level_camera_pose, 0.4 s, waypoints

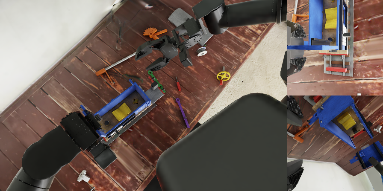R -12 734 341, -79 51 -33, -59 -78 20, 69. L -194 707 90, -14 97 22, -77 3 -63, 8. Camera 953, 0 96 27, 100 0 0
R497683335421551467441422520069 L451677273486597522423503437008

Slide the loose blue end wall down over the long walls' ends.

R513686338435569468425447540070 L450682271484596521422500437000
